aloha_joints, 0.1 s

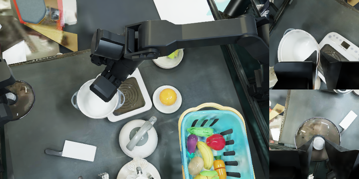R joints 36 69 69 -80 7 33, -139 -299 188, -4 22 -98, 97 22 1, 23. L joints -5 119 105 -48 -7 33, -128 -36 136, -2 -49 -87, -67 66 -35, 4. Camera 119 -29 781, -30 9 -95, 27 96 1
[-0.081, 2.071, 1.832, -0.836, -0.125, 0.582, 0.05, 0.628, 1.203, 1.210, -1.398, 0.127, 0.570, 0.27]

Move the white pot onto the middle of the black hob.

[-0.114, 2.037, 1.784, -0.841, -0.163, 0.501, 0.00, 0.628, 1.203, 1.210, -1.398, 0.127, 0.570, 0.19]
